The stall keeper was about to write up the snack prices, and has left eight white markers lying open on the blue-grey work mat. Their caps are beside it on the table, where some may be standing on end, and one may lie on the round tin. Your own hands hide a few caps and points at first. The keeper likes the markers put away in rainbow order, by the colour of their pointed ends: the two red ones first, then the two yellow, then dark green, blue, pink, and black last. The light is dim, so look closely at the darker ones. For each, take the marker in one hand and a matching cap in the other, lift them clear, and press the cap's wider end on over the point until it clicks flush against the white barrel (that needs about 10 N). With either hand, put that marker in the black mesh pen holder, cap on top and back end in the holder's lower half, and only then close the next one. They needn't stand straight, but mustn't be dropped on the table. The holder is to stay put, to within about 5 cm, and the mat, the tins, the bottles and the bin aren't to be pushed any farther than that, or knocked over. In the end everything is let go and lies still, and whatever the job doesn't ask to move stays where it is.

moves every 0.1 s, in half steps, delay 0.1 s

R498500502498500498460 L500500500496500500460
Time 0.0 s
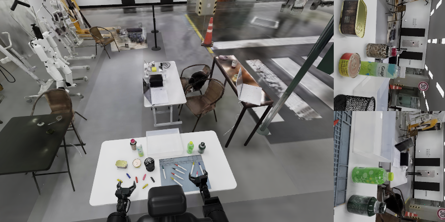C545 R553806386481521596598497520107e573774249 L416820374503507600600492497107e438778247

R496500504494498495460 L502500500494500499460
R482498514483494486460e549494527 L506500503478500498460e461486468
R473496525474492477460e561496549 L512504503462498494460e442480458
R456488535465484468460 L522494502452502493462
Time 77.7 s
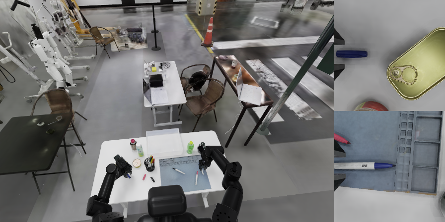C545 R571832397499600500598501520025e586733337 L413833385501600500572499570029e401759306

R501542512 L479540512
R501532508 L487528509
R502520504 L497518506
R504510502 L500508504
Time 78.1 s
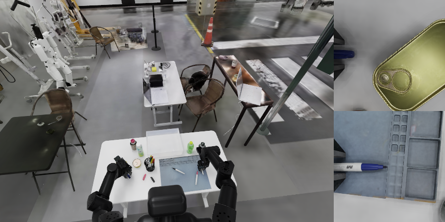C545 R571838399499600499598501520025e579735339 L410839386500600500572500570029e402757310

R502504500
R500502500500500498475 L500500502502500498471
R500502498500500498475 L500500502502500498471
R496502498498500502486 L496500500500500500484
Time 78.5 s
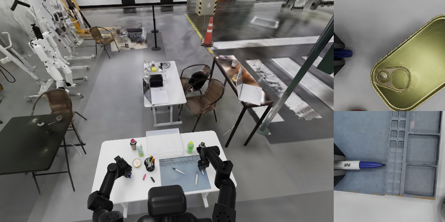C545 R572839399501600500598499520013e577735340 L411839387500600500572500570015e402756310

R498502498498500502489 L496500498500500500489
R498502498500500498489 L498500500500500500489
R498502498500500498489 L498500500500500500489
hold
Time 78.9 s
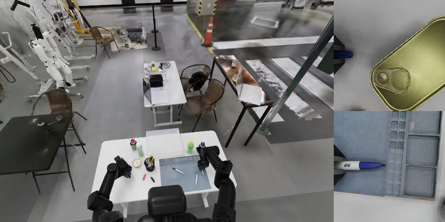C545 R571839399501600499598500520011e577735340 L410839387500600500572500570012e402756310

hold
hold
hold
R500492498 L500490500
R500482498 L500480500
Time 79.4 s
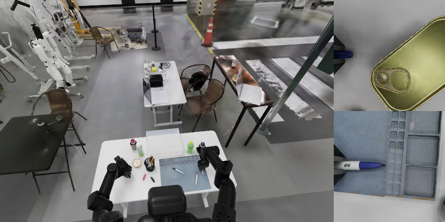C545 R571839399500600499598500520011e578735339 L410839386500600500572500570012e401756310

R500456500500500502490 L500456500
R500434504 L500438500502502498490
R499434510507496509490 L500432502507510491490
R495444508510494517490 L500436500510518485490
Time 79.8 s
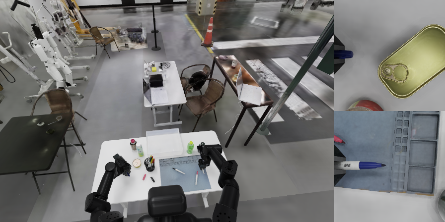C545 R571830398498600499598502520011e585732338 L411829387502600501573497568012e398755308

R480442496515494526490 L516424500516526480490e450464482
R463434490518492534490 L536410502521534474490e446458482
R435434471518490536490 L564402499525538475490
R408432458520490536490 L594398502529538473490
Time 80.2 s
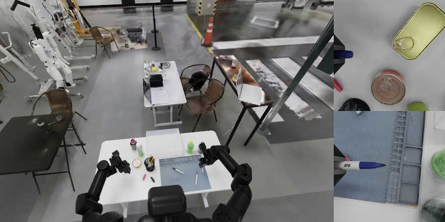C545 R565818397477597509595520526011e600729329 L417813387521597511583476550012e390750304

R391432448522488537490 L617398499533538473490
R389434444522490535490 L623398497533536473490
R386442441520490534490 L627402496535536476490
R386448441520490534490 L629406498539534476490e512512503
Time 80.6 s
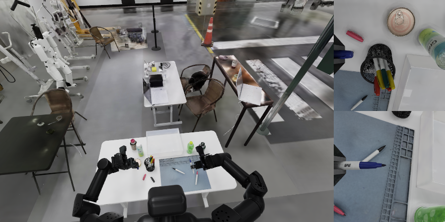C545 R540802387448582522582541538011e613729314 L444789387546585526585449514012e389750302

R386466439522492535490 L631432496541532476490e526526501
R386482439522492535490 L629454496541530478490
R387496433520492534490 L634476492541530478490
R386502435520494534490e488560466 L631488494545528477490
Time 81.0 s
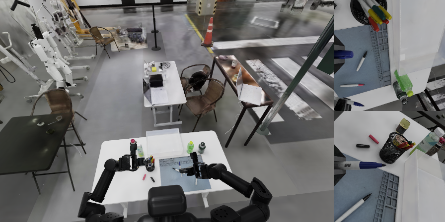C545 R519796378430564531569552550011e616732307 L467779387563569536577439482012e395756302

R398506439517494530490e481566472 L628494492543524478490
R413502448515496528490 L624494487542520480490
R447502470508500517490 L596494488532514485490
R472506479501500508490 L572500484521512490490
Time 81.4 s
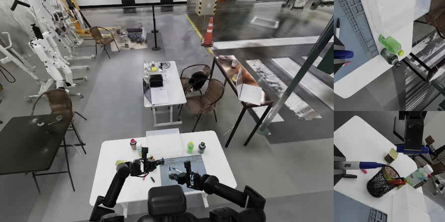C545 R500796368417543535555558560011e613743302 L490778388577547544564441451012e406766299

R490500495 L537500492511506493490
L519500492
L506500497
L506500499
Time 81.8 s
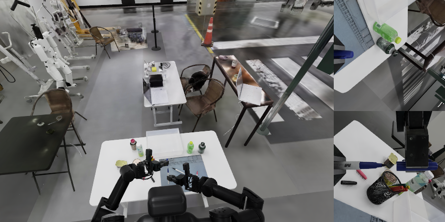C545 R497797366416541535554559561011e612745301 L497778387580541544560442445012e408768297

L504500498
L504498498
L504498498
hold
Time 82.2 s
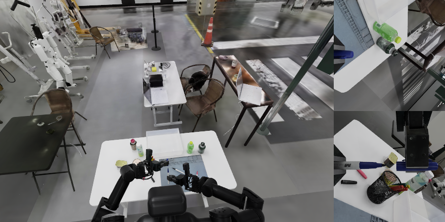C545 R497797366416541536554558560011e612745301 L497778386580541544560442445012e409768297

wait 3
L500500498
hold
L499508490
L500514484
L499526474
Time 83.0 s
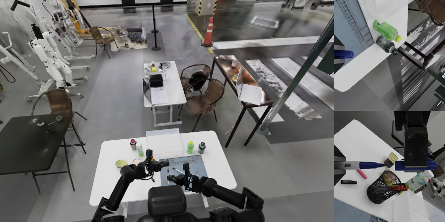C545 R497797366416541536554559560011e612745301 L498778385580540544559442445012e408769296

L500532466
L500538462
L500538464
L502540462498502502490
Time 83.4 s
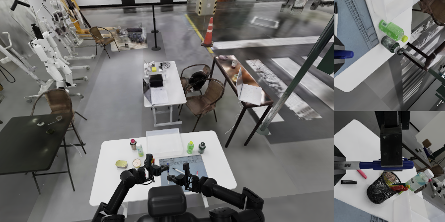C545 R497797366416541536554559560011e612745301 L498784379580540544559442445012e407770289

L502540462498504504490
R500498504 L503542458495506506490
R501492508 L503546454491506505490
R501490512 L502542460491506505490
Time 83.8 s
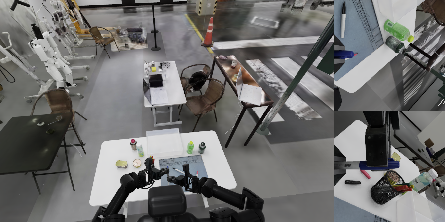C545 R497798364416542534554559560011e612745301 L498788375580540545560443444012e405771285

R502486518506504501490 L504540462493506505490
R502482522506504503490 L505534468493506505490
R501480524506504503490 L505534470491506505490
R503478525506504503490 L505532472491506505490
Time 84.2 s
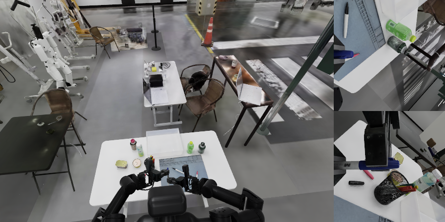C545 R497800363416543533554559560011e612745301 L498789374580540545560443444012e405771283

R503478526506504503490 L505532472491506505490
R501478526508504503490 L505532472491506505490
R501478526508504503490 L505532472494506503490
R501478526508504503490 L505530472494506503490
R501478526506504503490 L503532472491506505490
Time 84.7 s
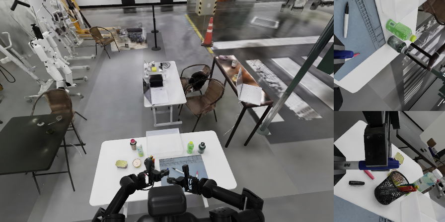C545 R497800363416543533554559560011e612745301 L498789374580540545560443444012e404771283

R501478526506504503490 L503532472491506505490
R503476526508504503490 L505530474491506505490
R503476528508504503490 L505530474491506505490
R503476528508504503490 L505530474493506505490
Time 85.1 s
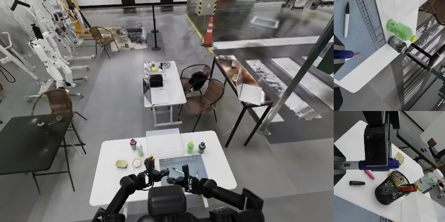C545 R497800362416544533554559560011e612745301 L498789374580540544560443444012e404771283

R503476528508504503490 L505530474493506505490
R503476528508504503490 L505530474493504505490
R501476528508504503490 L504520482494504503490
R501476528508504503490 L503512492494504501490
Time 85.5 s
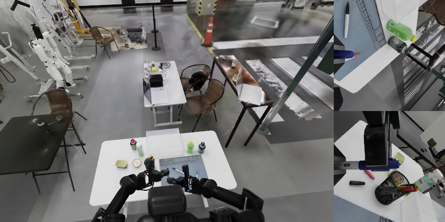C545 R497800362416544533554559560011e612745301 L498789374580540545560443444012e405771283

R503476528508504503515 L503494510496502502490
R501478526506504503515 L501478526500500500490
R508480517506504503512 L495480524
R513502487 L489484523506498501490
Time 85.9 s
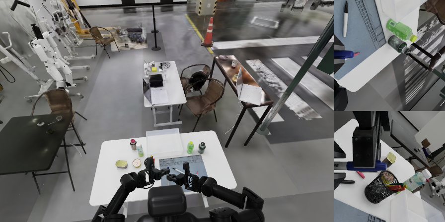C545 R497795367416540537555558561023e613744301 L498787376580541543560442444012e405770286

R531494477 L468488533517498506490
R543486472 L448484549527498511490
R537490478 L424482568536496520490
R522496484 L411480581544494523490
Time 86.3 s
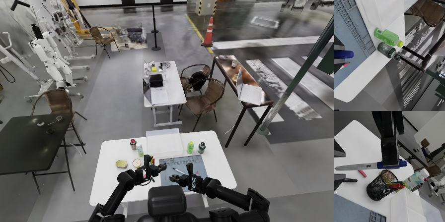C545 R504793364416540537555557561025e617740298 L491784384577538551563454438012e402768288

R509500489 L404486586546494525490
R503504492 L406494584543494529490
R501506492 L420500570533494526490
R501506492 L436502555526494519490e495494506
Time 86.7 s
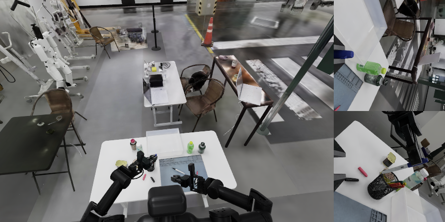C545 R506792364416540537555557561025e618738297 L472781402568533565572488431012e395762290

R501506492 L460518532515496512490e506506499
R501506494 L480530514506498505490
R501504494 L490556501
R500504496 L495576493
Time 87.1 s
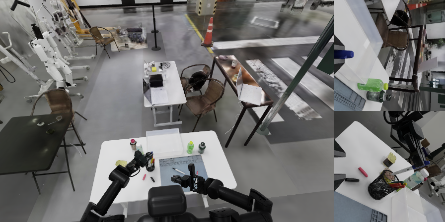C545 R506792363416541537555558561025e618737297 L465786408564530570574502432012e396763289

R500504496 L495590489
L495590489
L495576491
L497562494
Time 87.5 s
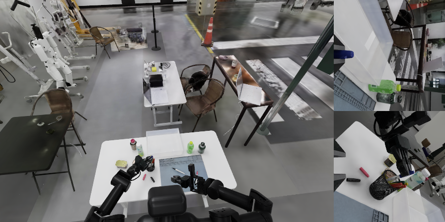C545 R506792363416541537555558560025e618737297 L464801407564530570574501432012e399766288

L496536498
L498518498
L500506498
hold
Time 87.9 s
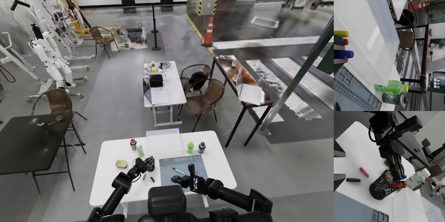C545 R506793363416541537555558560025e618737297 L463807406564531570574501432012e401767288

hold
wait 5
R506500503496500498500 L500500500500500500518
R510500503494500495500 L500500500500500500518
R538496516485506486500 L498496498500500500514
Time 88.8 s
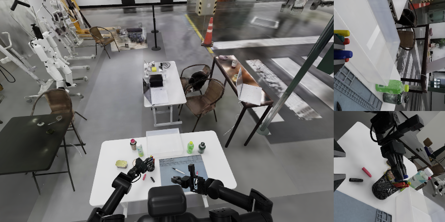C545 R506793362417543535555559559025e619736297 L463808406564531570574501432020e401767288

R562496523474510479500 L494494495
R589492536467516468500 L480478482
R604494539460520461500 L467464472
R612506546462524460500 L460466463491496505500
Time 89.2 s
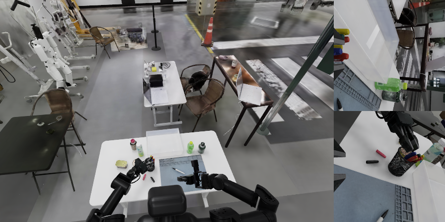C545 R521795364430566528571559538025e621730299 L462805403565531570573500432029e398766285

R611522548466526458500 L460476459481494508500
R608554542466528458500 L461486454466492514500
R606578540466530458500 L459494447455488521500
R586596527467532456500 L460504445451486525500
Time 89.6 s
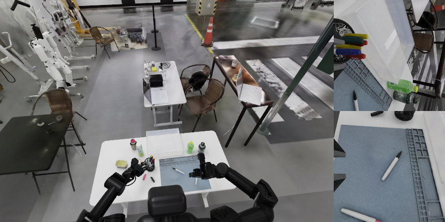C545 R545804372460590517592539508025e619729305 L454803393558550564577491437029e389760281

R566600521471534455500e449558545 L457514447451484527500
R531588511476528461500e446560538 L461544455451480529500
R510576503481526468500 L469568467453478529500
R500546502488516481500 L486582480455478525500
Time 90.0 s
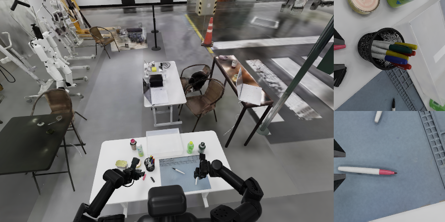C545 R557823375493600504598508481025e610738313 L445813380535582544588487454029e390758288

R496526498493508491500 L494580495459478524500
R502508502499504494500 L504556504472484517500
L511534509483490508500e535500544
L503514508493494505500e499486526
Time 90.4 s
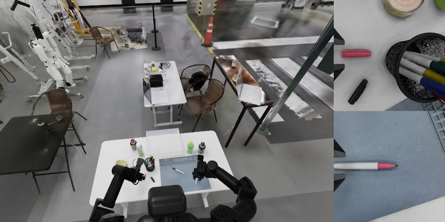C545 R557828375500600499597500476025e605742316 L444828377517596524595492468029e405766299

L493504505
L492498503
L496496504
L496496504
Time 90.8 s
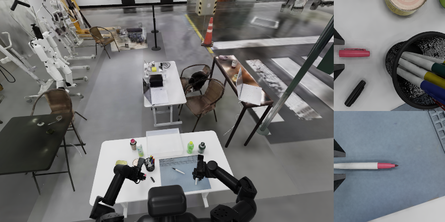C545 R557828375500600499597499476025e605742316 L444830378514596522595493470029e405764302

L498496502
L498498502
hold
hold
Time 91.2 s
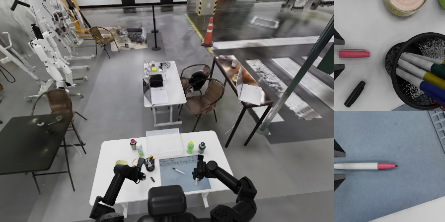C545 R557828375500600499597499476025e605742316 L444829378514596523595493470029e405764302

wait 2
R502504502 L500502502
R502506502 L500506504
R503520506 L505518511
R505534511500500502500 L508530517e485476525
R507542513 L512534521e489472531
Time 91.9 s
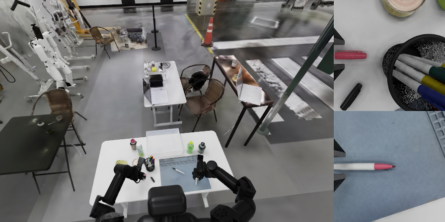C545 R557831376500600500597500476025e604743316 L445832380515596523595492471029e405763303

R508544515 L501538524
R505532511 L508526519
R506520505 L511516509
R504508502 L508508505
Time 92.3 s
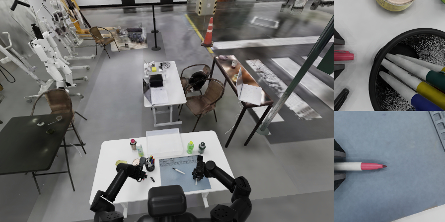C545 R558838378500600500597500476025e600745319 L445838384514596523595493470029e405760308

L504504500e495492508
R500500500500500500475 L506500501500502498471e495492508
R500502500500500500475 L496500502500502502471
R502502500500500500485 L500500500500500500483
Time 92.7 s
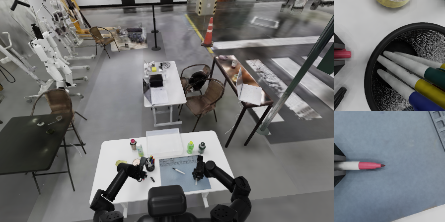C545 R558839379500600500597500476011e600745319 L446838384514596523595493470012e404759309

R502502498500500500490 L502502500500500500489
R502500498500500500490 L502502498500500500489
R502500498500500500490 L502502498498500500489
R500502498
hold
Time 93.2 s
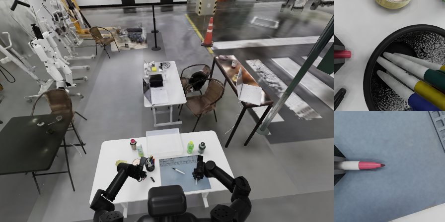C545 R558839379500600500597500476011e600745319 L446838385514596523595493470012e405759309

hold
hold
R498490500 L500490498
R498480500 L500480498
R500454502502500502490 L499452506502500498490
